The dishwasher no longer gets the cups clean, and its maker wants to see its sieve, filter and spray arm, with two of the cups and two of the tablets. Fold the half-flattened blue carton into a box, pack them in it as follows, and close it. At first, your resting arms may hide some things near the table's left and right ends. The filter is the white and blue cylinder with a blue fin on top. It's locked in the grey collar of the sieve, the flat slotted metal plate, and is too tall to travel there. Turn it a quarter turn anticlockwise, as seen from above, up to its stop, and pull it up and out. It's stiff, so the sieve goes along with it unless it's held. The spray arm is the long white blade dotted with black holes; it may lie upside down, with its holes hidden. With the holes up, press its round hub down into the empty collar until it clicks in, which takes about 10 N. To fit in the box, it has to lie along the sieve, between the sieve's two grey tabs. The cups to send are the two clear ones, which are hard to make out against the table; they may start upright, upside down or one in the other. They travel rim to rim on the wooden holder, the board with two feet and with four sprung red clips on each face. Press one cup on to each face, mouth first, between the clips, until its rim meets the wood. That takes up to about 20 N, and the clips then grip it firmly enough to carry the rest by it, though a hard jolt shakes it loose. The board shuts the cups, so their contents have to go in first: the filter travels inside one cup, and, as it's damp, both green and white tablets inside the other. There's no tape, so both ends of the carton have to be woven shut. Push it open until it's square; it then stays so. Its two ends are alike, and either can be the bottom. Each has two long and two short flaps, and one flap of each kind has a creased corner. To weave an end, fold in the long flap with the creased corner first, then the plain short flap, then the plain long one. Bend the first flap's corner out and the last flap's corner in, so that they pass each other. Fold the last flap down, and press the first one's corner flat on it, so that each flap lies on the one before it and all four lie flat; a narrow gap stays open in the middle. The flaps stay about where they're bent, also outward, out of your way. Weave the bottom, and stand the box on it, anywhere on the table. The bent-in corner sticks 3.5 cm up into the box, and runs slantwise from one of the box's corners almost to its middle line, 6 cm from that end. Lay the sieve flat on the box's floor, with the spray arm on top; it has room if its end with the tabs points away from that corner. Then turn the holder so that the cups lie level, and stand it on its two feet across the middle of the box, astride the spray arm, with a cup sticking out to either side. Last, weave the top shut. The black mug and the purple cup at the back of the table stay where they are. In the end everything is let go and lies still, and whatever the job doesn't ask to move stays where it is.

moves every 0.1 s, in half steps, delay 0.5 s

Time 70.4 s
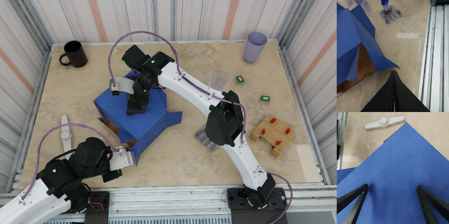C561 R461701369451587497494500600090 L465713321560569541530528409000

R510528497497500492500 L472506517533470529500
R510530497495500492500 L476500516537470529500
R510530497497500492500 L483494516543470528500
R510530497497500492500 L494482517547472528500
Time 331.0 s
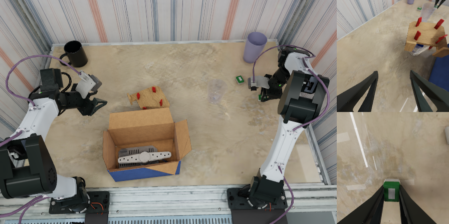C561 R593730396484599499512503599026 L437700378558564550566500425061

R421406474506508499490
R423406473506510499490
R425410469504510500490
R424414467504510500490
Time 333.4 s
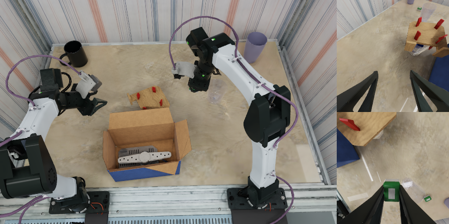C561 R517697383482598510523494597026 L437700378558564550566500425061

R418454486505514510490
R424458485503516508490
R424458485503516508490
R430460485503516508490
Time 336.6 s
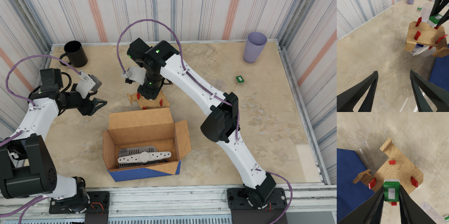C561 R479699377480598509537499593026 L437700378558564550566500425061

R500490502
R500490502
R500496502
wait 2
R500504500
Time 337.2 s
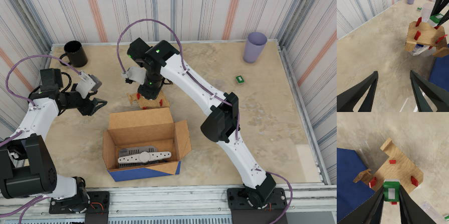C561 R479698377480598509537499593026 L437700378558564550566500425061

R500504500
hold
hold
hold
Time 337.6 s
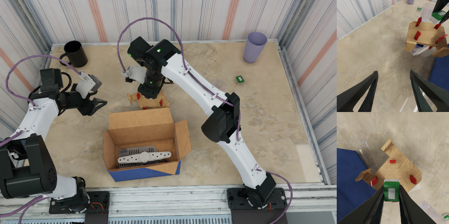C561 R479697377479597510537498593026 L437700378558564550566500425061

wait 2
R500518502498502496490
R499530506497502494490
R495542509497502494490
R491554513495502494490
R491564513495502494490
R489570513495502494490
R489574511495502494490
R487560513
R489554513
R489546511
R489536511
R489538511
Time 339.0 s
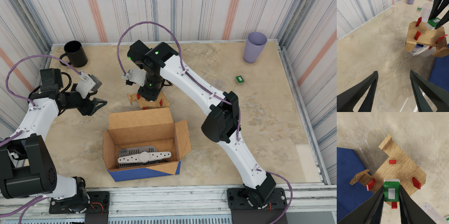C561 R479704377482598507537500593026 L437700378558564550566500425061

R496552504498502496490
R502568498493502491490
R504582496489502487490
R507596493486502485490
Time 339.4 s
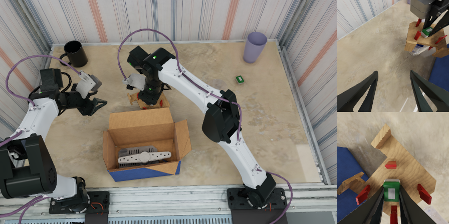C561 R479708377483598507537500593026 L437700378558564550566500425061

R511608491484502481490
R513622487482502478490
R517636484477500474490
R518646480475500472490
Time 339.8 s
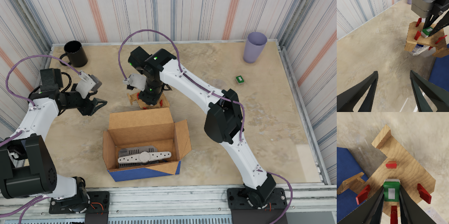C561 R479708377482598508537500593026 L437700378558564550566500425061

R516636480477500474490
R516612482480500478490
R516612480480500478490
R516612480480500478490
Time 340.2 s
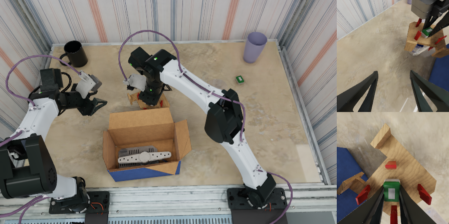C561 R480712377484598506537500593026 L437700378558564550566500425061

R511594487484500483490
R507574491489502487490
R506556495491502491490
R504538498495502494490
R500520502498502498490
R497502506502502502490
R497502506
R496504504
R497504506
R497504506
R496504504
R494504505
R494504505
R496504504
R498504502
R502504500
R502504500
R502504500
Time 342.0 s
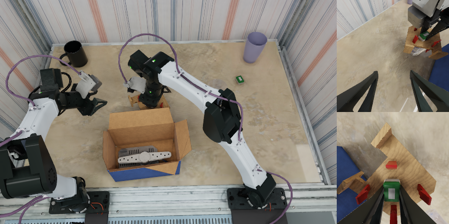C561 R479713377484598506537500593026 L437700378558564550566500425061

R502504500
R502504500
R502504500
R502504500
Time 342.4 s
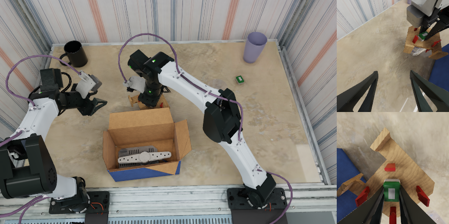C561 R479713377483598507538500593026 L437700378558564550566500425061

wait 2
R502504500498500498514
R502504500498500498513
R502504498498500498509
R499504494
R499504494
R500504496
R502504496
R500504496
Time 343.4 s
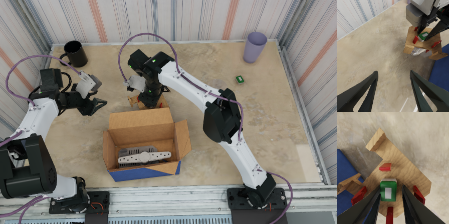C561 R479713378484598509538498592037 L437700378558564550566500425061

R501494494496500498500
R503486492494498499500
R503482492
R501482490494498499500
R501480490496498500500
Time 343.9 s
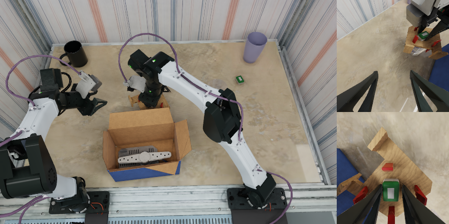C561 R480713378484598508538499592037 L437700378558564550566500425061

R499474490
R499464494501498506500
R496450498505498510500
R505454506505500510500
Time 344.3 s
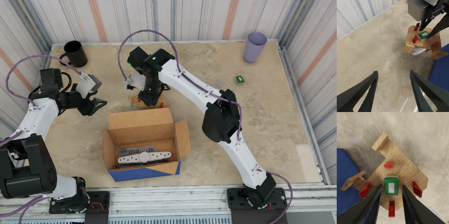C561 R480709378484598508538499592037 L437700378558564550566500425061

R508446515507502513500
R524446536510508515500
R544448554512514517500
R541448548512512517500
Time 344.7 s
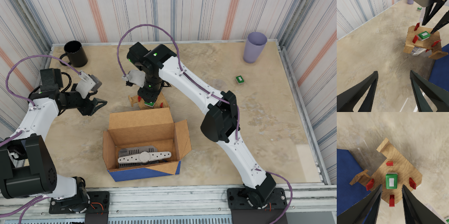C561 R479704378483598509538498592037 L437700378558564550566500425061

R545446552514512517500
R542446554516512519500
R548450560516512517500
R537456547514508515500
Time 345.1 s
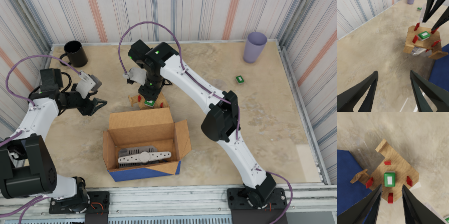C561 R484703382482598510543498590037 L437700378558564550566500425061

R541454550516510515500
R545454550514510515500
R556452555516512515500
R543452546516508515500
